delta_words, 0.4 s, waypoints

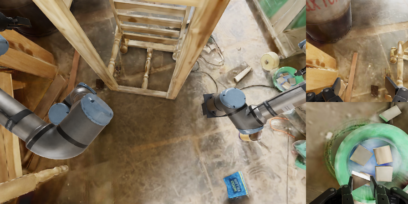R 1073 1128 451, 0 100 0, -84 0 -55, 38. L -595 624 474, -3 88 48, 99 -2 10, 88. Camera 1229, -1 98 20, 100 1 0

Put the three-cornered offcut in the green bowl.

R right 4 down 34 away 2 tipaway 0 close 38 L open 1
